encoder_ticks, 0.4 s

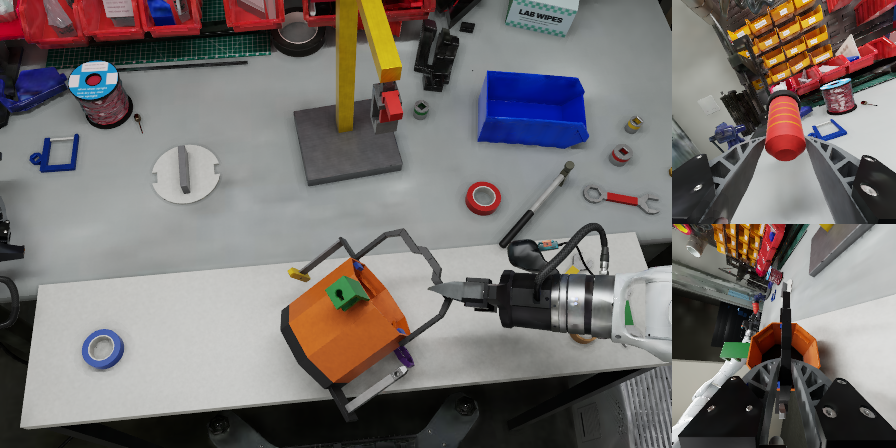R joints -148 -10 144 -125 147 48 -3, 349 -107 150, 29 88 -39, 14 -44 -89, 9. L joints 55 -2 -25 -78 -69 -27 5, 579 574 88, 99 9 -8, 5 -92 -40, 42. Camera 94 51 899, 44 -4 -90, -8 -100 0
362,1936,3687,623,3725,2597,2014,9,2679,2020,1768,1161,1267,1744,2102,42

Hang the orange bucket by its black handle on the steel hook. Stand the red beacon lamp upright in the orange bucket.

419,2031,3744,633,3691,2627,1994,0,2675,2026,1768,1135,1472,1700,2146,0
